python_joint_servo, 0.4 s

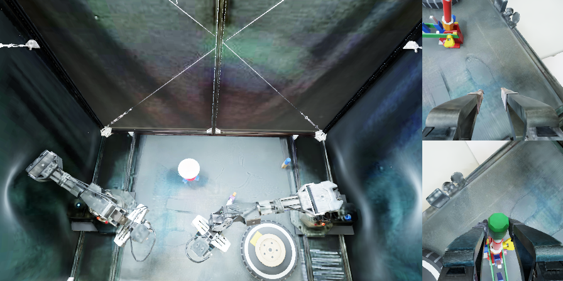R joints 9 14 -13 23 59 -48, -160 48 229, -41 41 -81, 65 76 6, 23. L joints -31 -43 43 1 57 0, -120 252 223, -27 -47 -84, -86 51 -1, 22. Camera -213 27 1238, 44 -1 -90, 1 -100 2
right.servo_j([0.157, 0.252, -0.222, 0.401, 1.022, -0.830])
right.gripper.move(0.023)
left.servo_j([-0.535, -0.747, 0.745, 0.024, 1.000, -0.004])
left.gripper.move(0.022)

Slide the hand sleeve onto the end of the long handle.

right.servo_j([0.148, 0.244, -0.184, 0.415, 0.996, -0.851])
right.gripper.move(0.000)
left.gripper.move(0.023)
